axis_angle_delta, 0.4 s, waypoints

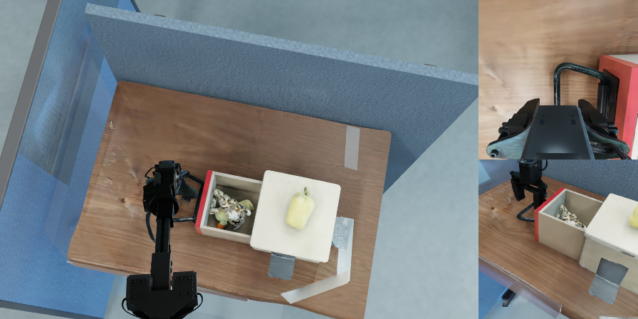R 339 109 56, 3 2 -100, 1 -100 -2, 45. Camera 100 -92 1372, 25 7 -97, 26 -97 0

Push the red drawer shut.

position: -0.2 0.2 -1.9; rotation: -0.48 0.71 0.52 1.3; gripper: 4.6
